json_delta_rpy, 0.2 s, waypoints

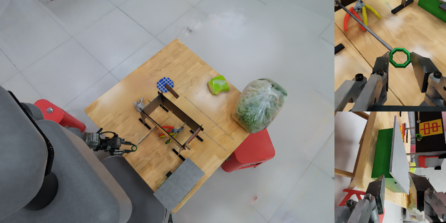R 115 -256 60, 70 67 -26, 19 18 97, 35. L 195 98 98, 59 -53 -61, -66 -75 1, 29. Camera 171 -177 1111, 26 28 -93, 73 -68 0

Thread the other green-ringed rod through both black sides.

{"right": {"position": {"x": 0.5, "y": -0.7, "z": -0.4}, "rotation": {"roll": 0.0, "pitch": 0.0, "yaw": 0.1}, "grip": 0.41}, "left": {"position": {"x": 64.1, "y": 4.3, "z": 0.0}, "rotation": {"roll": 0.2, "pitch": -0.7, "yaw": -0.5}, "grip": 0.00}}
